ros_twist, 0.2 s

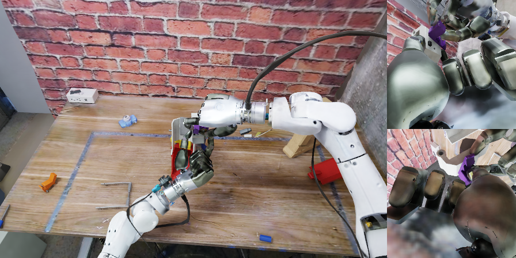R 519 -3 346, 24 45 -86, -22 -84 -50, 10, tips 4 -152 240, 2 -173 245, 12 -136 156, 36 -137 150, 50 -146 133. L 532 -4 318, 53 4 84, 5 -100 1, 34, tips -42 149 229, -41 195 227, -16 150 130, 6 152 125, 21 163 111. Camera 35 -25 880, 68 4 -74, 7 -100 0

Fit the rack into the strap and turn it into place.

right_twist: {linear: {x: -0.002, y: 0.000, z: 0.006}, angular: {x: 0.47, y: 0.02, z: -0.14}}
right_gripper: {position: 0.000}
right_thumb: {thumb_x: 0.003, thumb_y: -0.007, thumb_z: -0.004}
right_index: {index_x: -0.002, index_y: -0.009, index_z: 0.004}
right_middle: {middle_x: 0.000, middle_y: 0.000, middle_z: 0.000}
right_ring: {ring_x: 0.000, ring_y: 0.000, ring_z: 0.000}
right_little: {little_x: 0.000, little_y: 0.000, little_z: 0.000}
left_twist: {linear: {x: -0.001, y: 0.002, z: 0.003}, angular: {x: -0.09, y: -0.02, z: 0.05}}
left_gripper: {position: 0.000}
left_thumb: {thumb_x: 0.000, thumb_y: 0.000, thumb_z: 0.000}
left_index: {index_x: 0.000, index_y: 0.000, index_z: 0.000}
left_middle: {middle_x: 0.000, middle_y: 0.000, middle_z: 0.000}
left_ring: {ring_x: 0.000, ring_y: 0.000, ring_z: 0.000}
left_little: {little_x: 0.000, little_y: 0.000, little_z: 0.000}
